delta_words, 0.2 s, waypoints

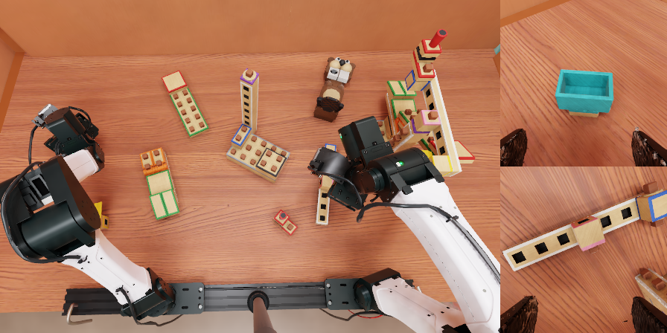R 215 640 191, 1 97 23, 48 -20 85, 57. L -519 732 373, -68 50 54, 62 -1 79, 71. Camera 796, 0 94 34, 100 0 0

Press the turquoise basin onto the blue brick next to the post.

R right 17 up 21 near 31 tipaway 9 cw 18 tipleft 10 open 1 L left 4 up 1 away 5 cw 1 open 1
